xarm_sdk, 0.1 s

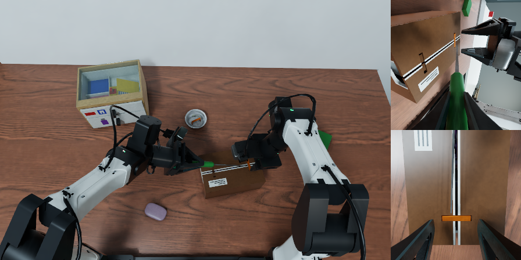R 301 -197 120, -7 33 -94, 98 20 0, 49. L 274 -35 171, -1 -91 -41, 7 -41 91, 16. Camera 18 -35 879, 46 1 -89, 2 -100 -1
right.set_servo_cartesian([300.6, -197.4, 119.7, -179.9, -19.4, 101.6])
right.set_gripper_position(458)
left.set_servo_cartesian([273.9, -34.6, 170.6, 114.3, 4.1, 1.0])
left.set_gripper_position(146)

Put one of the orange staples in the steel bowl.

right.set_servo_cartesian([301.1, -197.6, 105.7, -179.1, -19.4, 101.3])
right.set_gripper_position(470)
left.set_servo_cartesian([277.7, -32.9, 167.6, 115.4, 4.1, 2.6])
left.set_gripper_position(0)
